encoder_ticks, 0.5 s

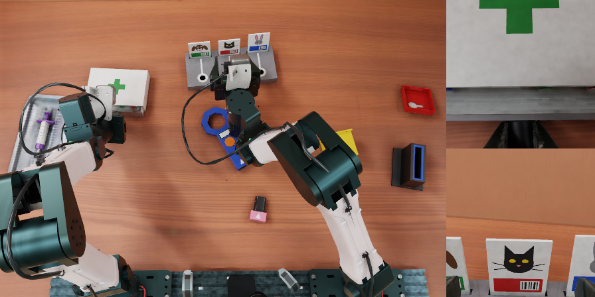R joints 35 137 67 67 29 2, 517 11 87, 99 10 -5, 10 -99 0, 71. L joints 11 101 42 9 9 13, 395 306 25, 65 -4 -76, -6 -100 0, 16. Camera 22 29 897, 32 1 -95, -1 -100 -1
2448,3608,2807,2806,2378,2066,71,2178,3198,2521,2146,2154,2191,16

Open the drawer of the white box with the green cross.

2448,3608,2807,2806,2378,2066,72,2231,3050,2360,2143,2188,2229,10
